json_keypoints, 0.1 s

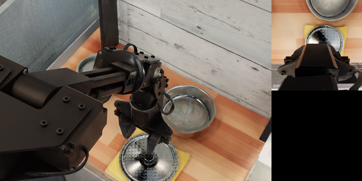R 253 37 55, -4 -1 -100, 5 -100 1, 34. Camera 2 -137 628, 45 33 -83, 59 -80 0
{"arm": {"points": [257.3, 38.7, 175.2, 251.9, 64.2, 55.0, 254.3, 10.1, 55.6]}}

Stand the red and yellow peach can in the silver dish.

{"arm": {"points": [273.1, 73.6, 195.2, 269.9, 99.4, 75.0, 273.2, 45.2, 75.5]}}
